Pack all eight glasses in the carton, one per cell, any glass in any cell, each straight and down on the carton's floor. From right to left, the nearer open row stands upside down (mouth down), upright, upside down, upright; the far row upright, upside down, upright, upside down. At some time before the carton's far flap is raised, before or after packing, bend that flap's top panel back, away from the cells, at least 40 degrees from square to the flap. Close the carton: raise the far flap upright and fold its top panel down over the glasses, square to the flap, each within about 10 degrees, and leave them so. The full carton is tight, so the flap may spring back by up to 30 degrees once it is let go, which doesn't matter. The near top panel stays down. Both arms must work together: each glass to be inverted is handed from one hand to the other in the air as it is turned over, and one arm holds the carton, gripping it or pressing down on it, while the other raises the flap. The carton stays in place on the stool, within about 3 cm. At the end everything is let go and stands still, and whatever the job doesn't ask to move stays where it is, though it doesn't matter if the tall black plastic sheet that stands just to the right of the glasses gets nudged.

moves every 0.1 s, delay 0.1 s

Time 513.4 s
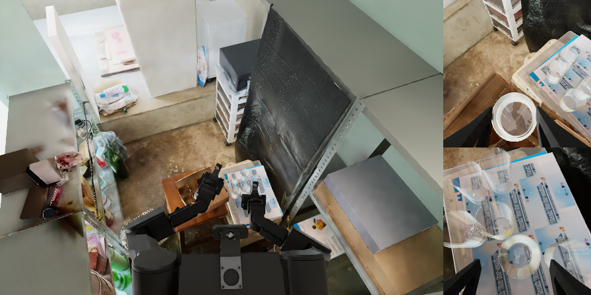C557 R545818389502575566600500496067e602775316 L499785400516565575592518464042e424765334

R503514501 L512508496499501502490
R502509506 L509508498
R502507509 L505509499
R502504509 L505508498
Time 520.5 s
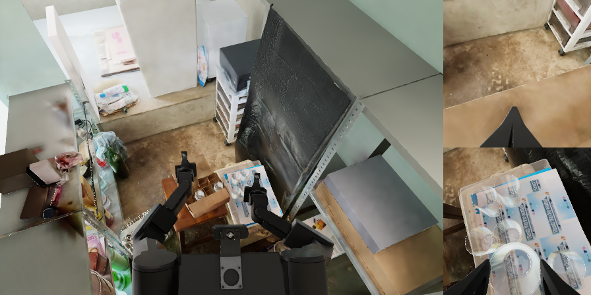C557 R543804393494577564600509498048e605771322 L462808431492562578599500510000e427770329

R497490500498500514490 L513475479502503493540e493509482
R493493498497499518490 L507478474502501488540e492514474
R497495498499501512490 L502484479502500489540
R496492499499501513490 L504483484502500488540
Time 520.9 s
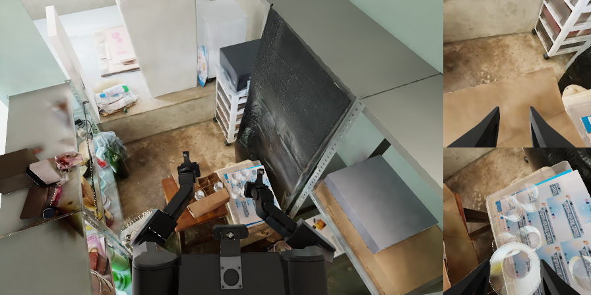C557 R541798395478575563596529500048e607772318 L469798424500561580599489508036e427773324

R489491499498498518490 L502482486502499484532
R490487500498499521490 L502481482502499482518
R491487501498500521490 L504483480502500482500
R487487501498500522490 L507482481503500481500
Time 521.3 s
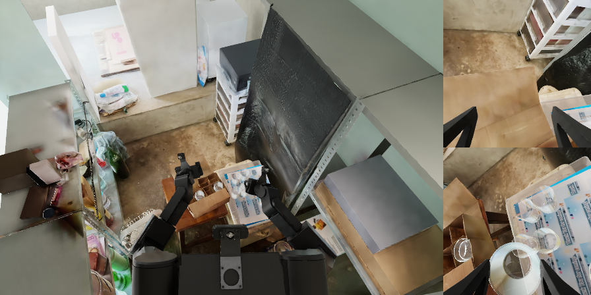C557 R539793396461569561588548502048e607773313 L471792419513558580594467510074e426776318

R483489501498499522490 L505483481503500481500
R482491500498499522490 L508486481503500480500
R484493501497500522490 L509487481503500481500
R483497501496500522490 L508489480502500481500
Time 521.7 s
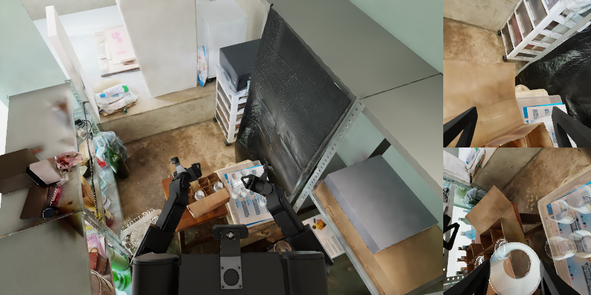C557 R533785397440555558571571505048e604777309 L473786413527550583581443508074e427781309

R481498501496500521490 L506490481502500481500
R479500500496500521490 L505492481502499480500
R477500499496500522490 L505494481502499481500e520514468
R475503499495500523490 L505495480502499481500
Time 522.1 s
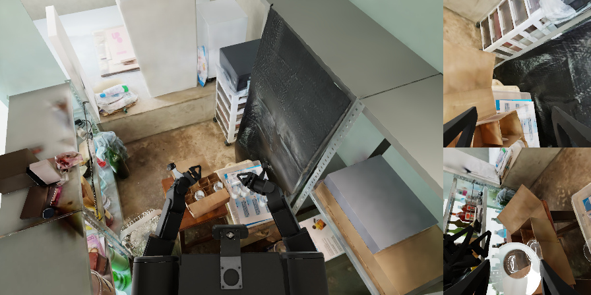C557 R526780397426538555549587506048e598781306 L476783408539538584563422506074e432786299

R473504499495499522490 L505496480501499480500
R472505499495499522490 L503497481501499481500
R472505499495499522490 L502497482502499481500
R471506498495500522490 L503498481501499482500
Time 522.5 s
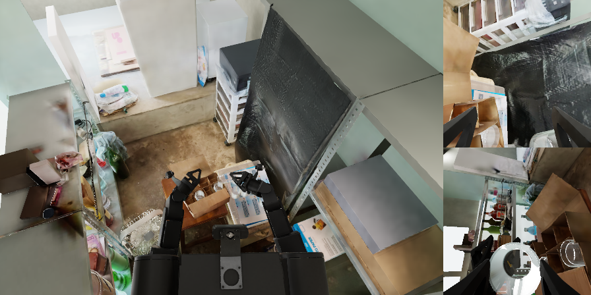C557 R516777397416517552523597506048e588786304 L479781401548523585538408504074e440790288

R471506498495499522490 L503499481500499482500
R481508498495500515490 L504497481501499481500
R493511499495501506490 L504497482502499481500
R500509498496501503490 L513500486501499486500
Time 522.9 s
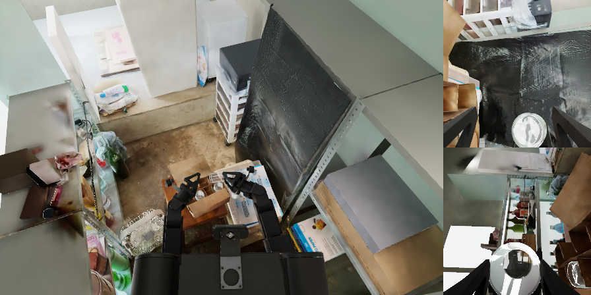C557 R508777397413501550503600504048e578789302 L480779396551507586512401501074e448792280

R500507498497501503490 L519503492499499492500
R500507498497501503490 L518502496499500496500
R500507498497501503490 L517503497e496500500
R498505498498501502490 L515504498e490499501
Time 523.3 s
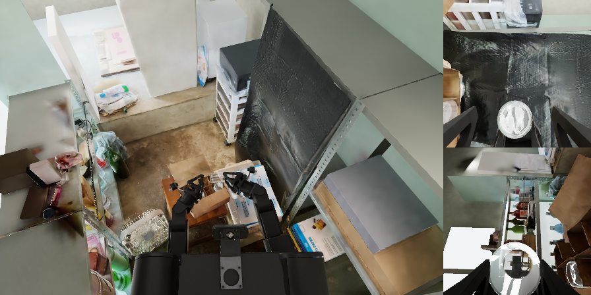C557 R508778397414501550503600502048e578789302 L486778394550500587500400500074e455793277

R497501499 L517504496
R498499500 L509504498
L505503499
L505503499e489499502
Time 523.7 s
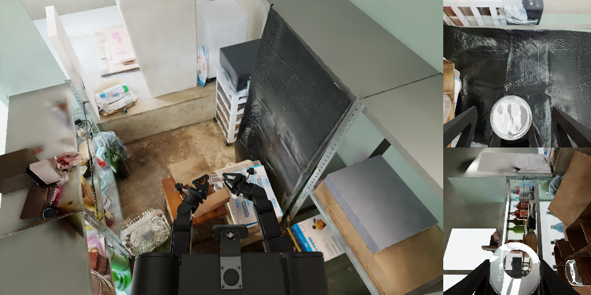C557 R508779397414501551501600501048e577789301 L491778394551500586499400500074e454792277

L506501499e487499504
L509501499
L506500501
L506499501
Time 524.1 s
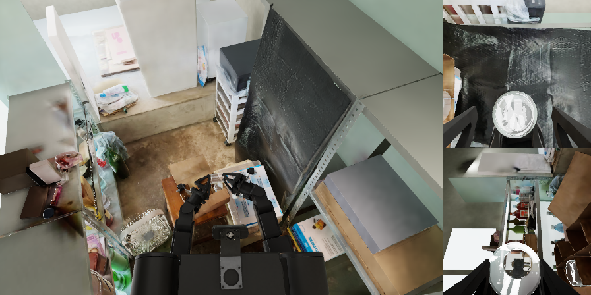C557 R508778397414501551501600501048e577789301 L494779394550500586499400501074e453792278

L504498500
Le491499503
Le491499503
hold
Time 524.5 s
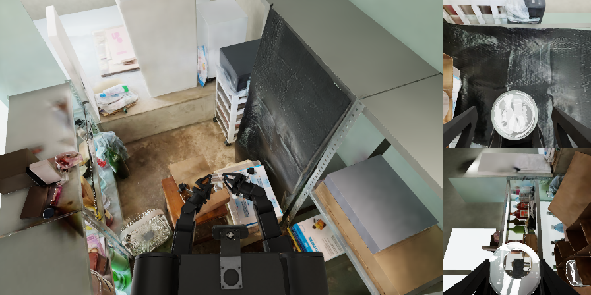C557 R508779397414501551501600501048e577789301 L495779394550500587499400501074e452792279

L497500500
L497500500
hold
hold
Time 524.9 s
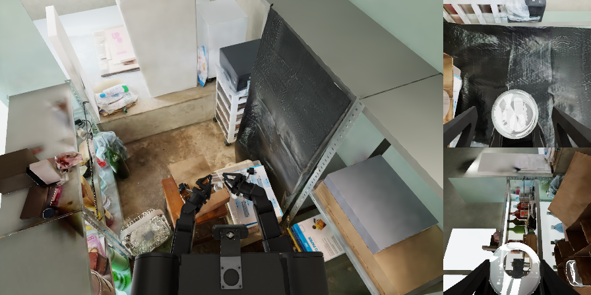C557 R508778397414501551501600501048e577789301 L494779394551501586500400501074e451792279

hold
hold
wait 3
L500499500500500500460
L500499500500500500460
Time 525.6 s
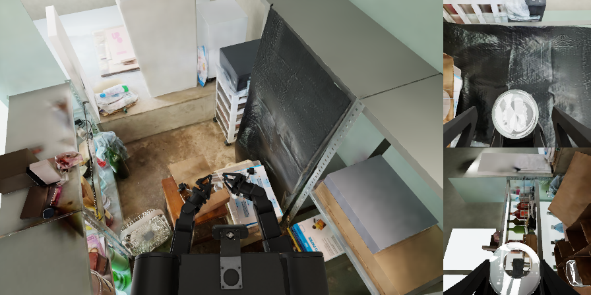C557 R508778397414501551501600501048e577789301 L495779394551501586501400501067e451792279

L500499500501500500473
L500500500500500500492
L500500500500500500492
L500499500500500500492
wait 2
R500500500500500500521
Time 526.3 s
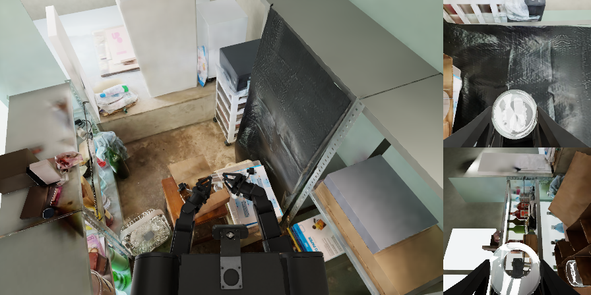C557 R508778397414500551501600501048e577789301 L495779394551501586501400500042e450792279

R500500500500500500521
R500500499500500500516
hold
hold
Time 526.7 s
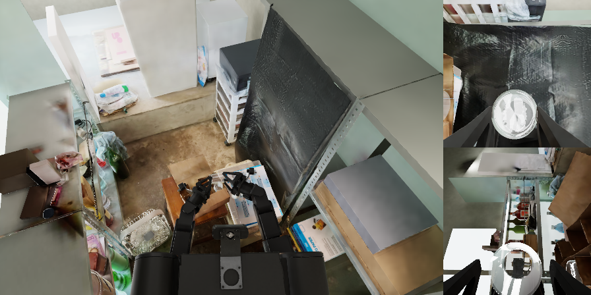C557 R508778397414500551501600501067e577789301 L495779394551501586501400501042e450792279

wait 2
R514502501500501494500 L496500501499501507490
R529504502500502487500 L493500500498502515490
R534504500502502481500 L492494502499503520490
R536505499503503478500 L495490504500504520490
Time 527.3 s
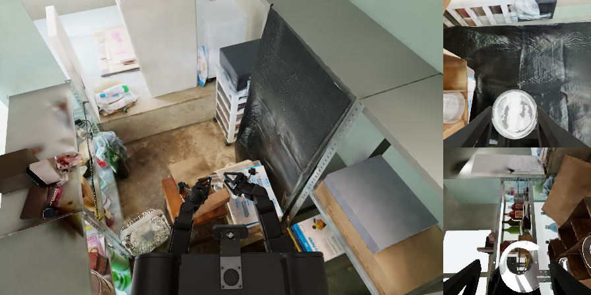C557 R512781397415509552509600498067e580789301 L493782394551512585514401506042e446791282

R527504496503502479500 L500487505500504519490
R520504493503501479500 L501489504500504518490
R519506492502501478500 L501490504500504518490
R520506492502500479500 L500492504499504519490
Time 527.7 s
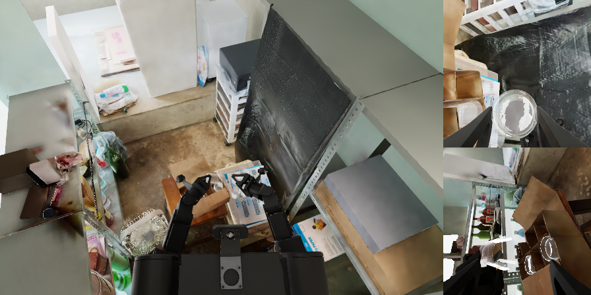C557 R522785396423531555536593498067e590786301 L491780396550530581541409509042e437789292

R520505493503500479500 L500491505499504519490
R521505494503501478500 L501490505500504519490
R520504494503501479500 L502492504499504519490
R520503494503500479500 L502494504499504519490
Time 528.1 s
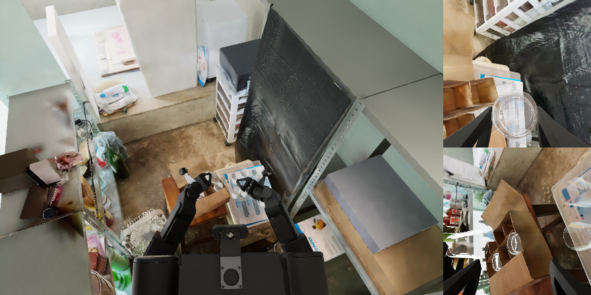C557 R530790393436551558560580496067e598782301 L491780398542547577565424511042e430783305

R521504495502500479500 L502495505499504519490e491481535
R521502497503500479500 L502497505499504519490e493480535
R521501497503500479500 L504501505498504518490
R521503496503500479500 L502505507497504520490
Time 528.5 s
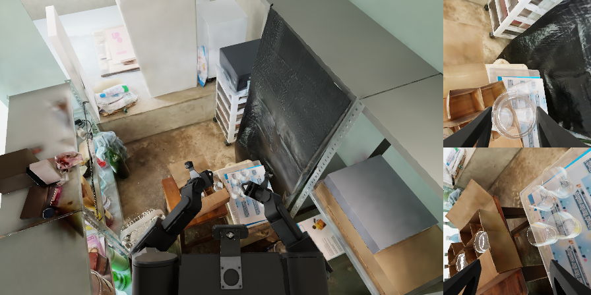C557 R538794390454565560579561495067e605778304 L491778400532560574582444509042e426775320

R523505496503500478500 L498509508497503519490
R524508496502500478500 L497512509498503519490
R525511496502500479500 L489519507498501512490
R527514495502501479500 L484522507499500505490
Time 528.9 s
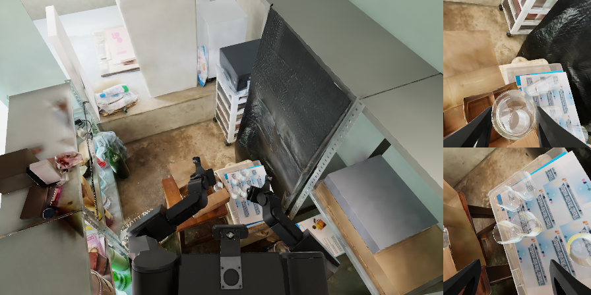C557 R546799387475574562593537493067e610774307 L492780402520569570594466506042e424766332

R530520494501501479500 L484517503
R529522494501500480500 L490515498498497500490
R526516498501501485500 L498507498
R522515499500501488500 L500505497
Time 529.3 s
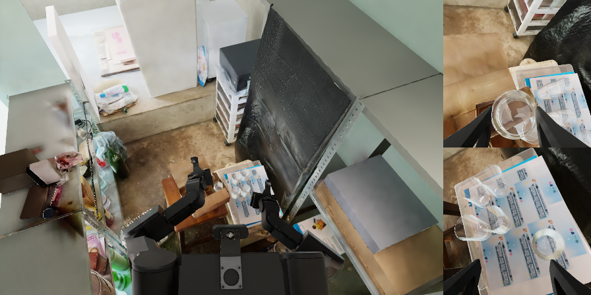C557 R553806384493577563599515492067e612772308 L487784404518569570595468507042e422766331

R521515500501501489500 L501505497
R520517499500501489500 L501505497
R519512500500501490500 L501504497
R514510502500500494500 L500503499
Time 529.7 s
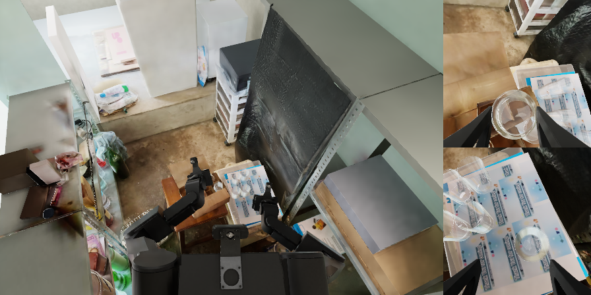C557 R557811384502577564599505491067e613772309 L487785404518569570595468508042e422766330

R512508504501500496500
R511508505501500497500
R509510503
R509510502
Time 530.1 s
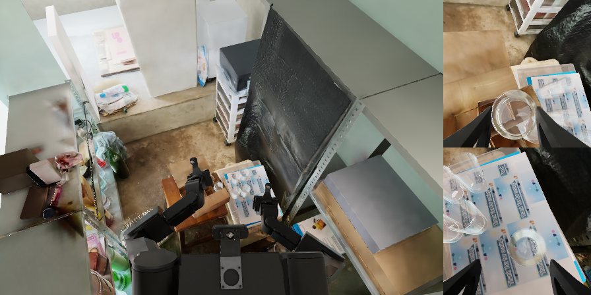C557 R559814385504576565600502492067e613772309 L487785404517569570594468508042e422767330

R509510502
R508508501
R507505501
R505503500
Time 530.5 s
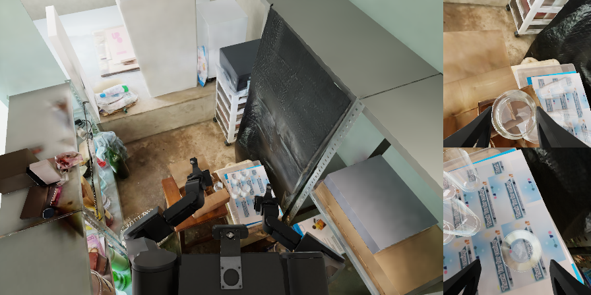C557 R561817386505576565600501491067e613772308 L487786404517569570594468508042e422767330

R504502500
R504502500
R504502500
R504501500
R503501500
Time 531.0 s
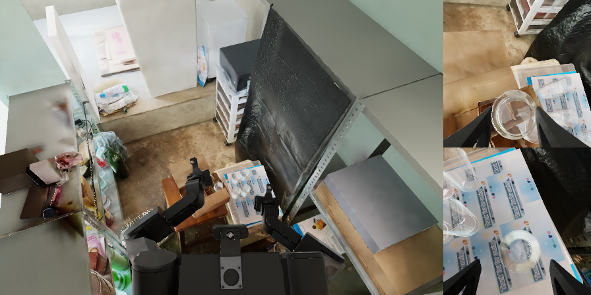C557 R561817386505576565600501491067e613772308 L487786404517569570594468508042e422767330

R503501500
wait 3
R501502501 L499504499500501502490
R501505503 L497508499500501503490
R503508503 L494511500499501504490
R504508503 L492513499499502505490
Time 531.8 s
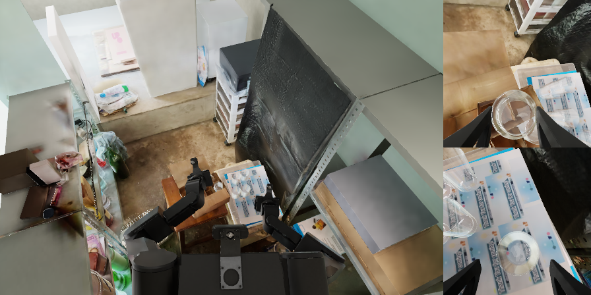C557 R562818387505576565600500491067e613772308 L487787404517570570595469507042e422767330

R502508505 L491511501500501504490
R500507507 L488510502
R498506509 L485510502
R496505511 L484507503
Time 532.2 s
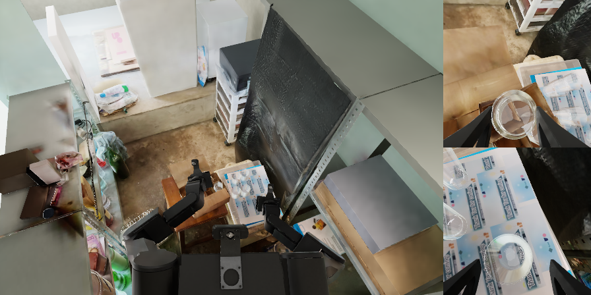C557 R564822388506577564600499491067e613772308 L487790404517570569596472505042e421767329

R496503510 L481505504
R497501508 L482505504
R496497508 L484506502
R494495507 L486506501
